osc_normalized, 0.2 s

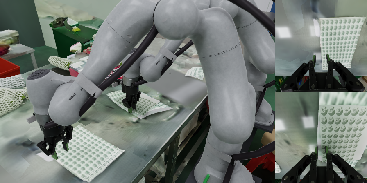R 510 103 26, 0 0 -100, -5 -100 0, 31. L 519 561 91, 1 1 -100, -2 -100 -1, 46. Camera -46 837 719, 49 -69 -53, -82 -58 0

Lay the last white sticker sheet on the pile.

[0.000, 0.000, 0.000, 0.000, 0.000, 0.000, 0.31, 0.001, 0.000, -0.003, 0.000, 0.000, 0.000, -0.05]
